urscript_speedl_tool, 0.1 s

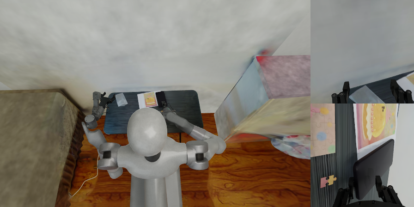R 45 1190 611, -14 70 70, -12 -72 69, 37. L -356 1002 603, 24 26 94, 97 -3 -24, 70. Camera 1228, -2 88 47, 100 2 0

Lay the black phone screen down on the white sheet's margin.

speedl(in_tool([0.000, -0.031, -0.045, 0.00, 0.00, 0.00]), a=5) # right
rq_move(118) # right
speedl(in_tool([0.000, 0.000, 0.000, 0.00, 0.00, 0.00]), a=5) # left
rq_move(0) # left
